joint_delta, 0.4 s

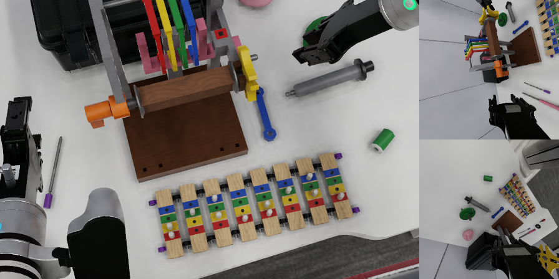R joints 30 97 -94 -74 66 74 153, 416 -149 189, 25 48 -84, -69 69 19, 29. L joints 31 -129 113 120 173 34 -75, 382 203 233, 87 -8 -48, -47 14 -87, 50. Camera 110 69 822, 32 -9 -94, -27 -96 0

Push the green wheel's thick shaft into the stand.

R504491466498481473367499 L500500500500500500500498
